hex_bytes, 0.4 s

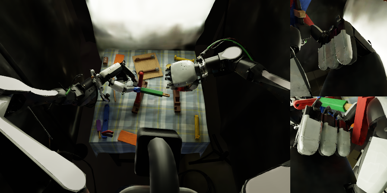R 149 654 417, -4 91 -41, 100 1 -8, 12, tips 45 91 65, 45 53 70, 24 75 6, 38 73 -9, 50 73 -26. L -40 658 439, 96 -7 -27, 27 -4 96, 16, tips 39 -93 70, 39 -50 72, 23 -73 11, 38 -73 -4, 48 -73 -18. Camera 755, 1 86 50, 100 -1 0

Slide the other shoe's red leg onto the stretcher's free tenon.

72D7688638B2821953FFF800800800800800800800800800800800800800800800800800800800800800FFF800800800800800800800800800800800800800800800
